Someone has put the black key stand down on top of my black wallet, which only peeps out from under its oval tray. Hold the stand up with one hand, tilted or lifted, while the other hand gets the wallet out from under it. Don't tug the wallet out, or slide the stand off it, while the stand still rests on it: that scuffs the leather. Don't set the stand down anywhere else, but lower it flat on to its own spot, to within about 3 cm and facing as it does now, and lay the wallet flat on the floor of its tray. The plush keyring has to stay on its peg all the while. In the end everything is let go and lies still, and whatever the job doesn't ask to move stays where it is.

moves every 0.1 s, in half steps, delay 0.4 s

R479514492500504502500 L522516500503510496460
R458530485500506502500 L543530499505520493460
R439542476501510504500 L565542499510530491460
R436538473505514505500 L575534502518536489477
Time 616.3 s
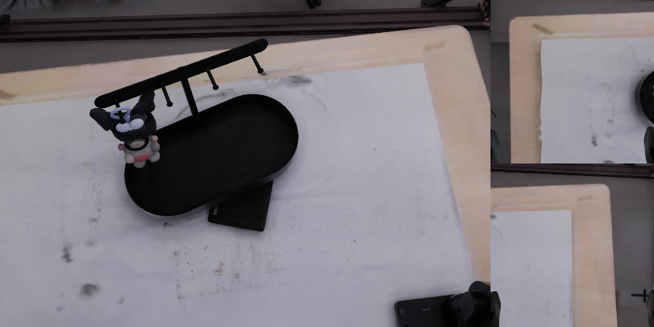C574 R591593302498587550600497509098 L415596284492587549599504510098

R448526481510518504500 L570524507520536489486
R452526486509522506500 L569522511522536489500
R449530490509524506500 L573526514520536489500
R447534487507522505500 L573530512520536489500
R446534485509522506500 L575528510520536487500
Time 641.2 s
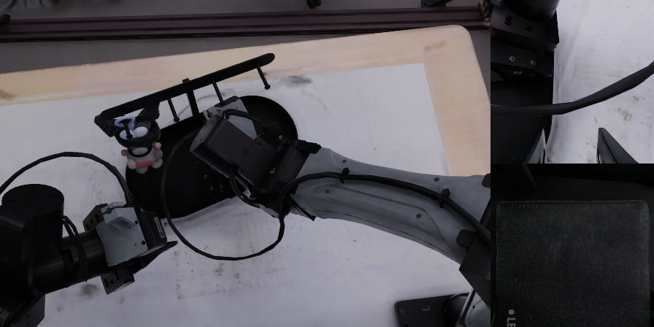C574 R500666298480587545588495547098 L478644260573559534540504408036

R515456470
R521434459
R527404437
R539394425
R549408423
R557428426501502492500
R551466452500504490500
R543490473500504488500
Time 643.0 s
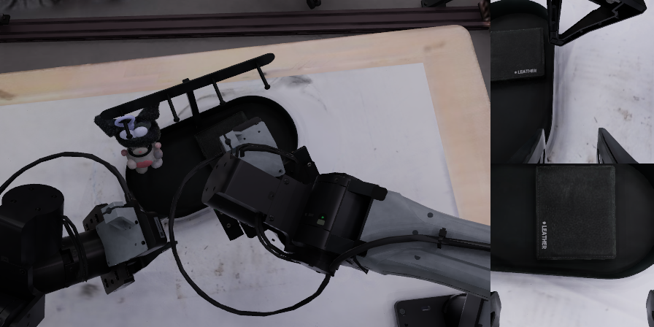C574 R507646281481588544588495547098 L478644260573559534540504408036

hold
hold
hold
hold
hold
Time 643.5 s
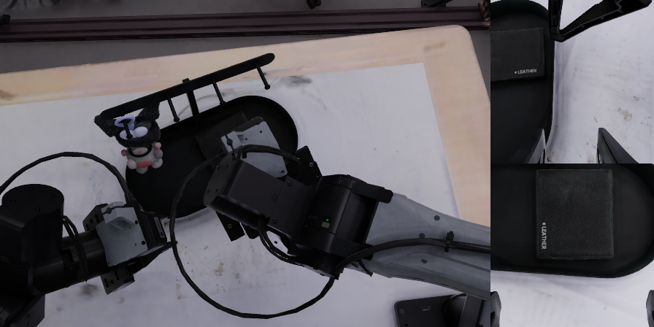C574 R508645281481587545588495547098 L478644260573559534540504408036

hold
hold
hold
hold
hold
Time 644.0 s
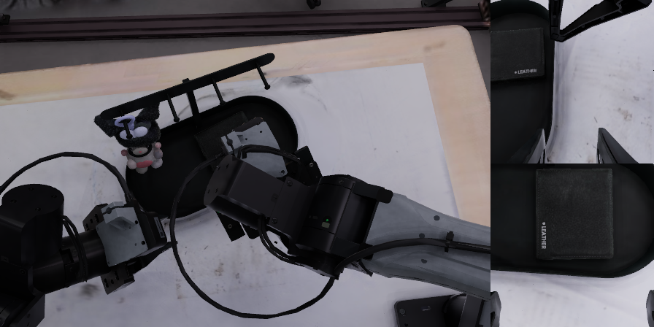C574 R508645281481587545588495547098 L478644260573559534540504408036

hold
hold
hold
hold
hold
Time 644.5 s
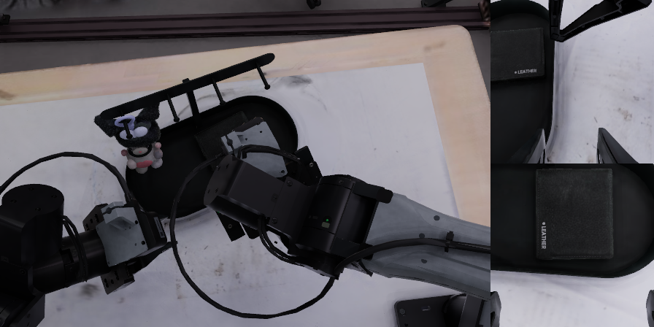C574 R508645281481587545588495547098 L478644260573559534540504408036

done
